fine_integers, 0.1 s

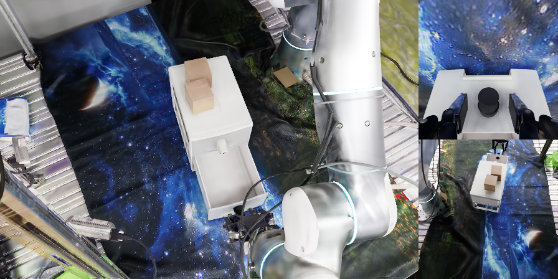R 431 370 75, -12 -56 -82, 98 -21 0, 46. Camera 645 553 1000, -24 -40 -89, -88 48 2
43080,36980,7461,20901,16890,-6527,4618

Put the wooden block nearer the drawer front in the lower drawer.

43178,36977,11229,20936,16934,-6441,5891
